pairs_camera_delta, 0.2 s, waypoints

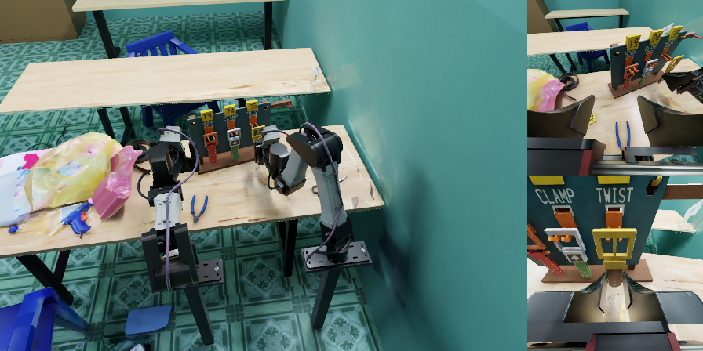R -15 -110 1305, -36 -69 63, 93 -25 26, 30. L -260 -74 1119, 8 -66 75, 100 5 -6, 87. Camera 974, 0 -70 -72

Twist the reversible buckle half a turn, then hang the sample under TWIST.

R: position x=-3 y=-6 z=+8 rotation rx=-0.1 ry=+0.3 rz=-0.2 grip=-13 | L: position x=+0 y=+0 z=+0 grip=+1
